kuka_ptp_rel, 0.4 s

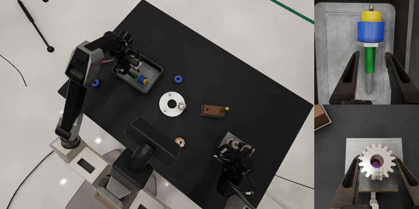R joints -1 85 -32 -40 -3 0, 407 -327 87, 77 -2 -63, -2 -100 1, 42. L joints 5 112 -107 57 -37 93, 419 275 70, 2 -53 -85, -100 -3 -1, 33. Camera 208 -21 855, 18 13 -98, 59 -80 0

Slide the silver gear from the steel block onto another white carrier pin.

R: PTP_REL {A1 18.92, A2 -1.02, A3 -2.67, A4 4.41, A5 -15.23, A6 3.38}
R: GRIP(0.0)
L: GRIP(33.6)
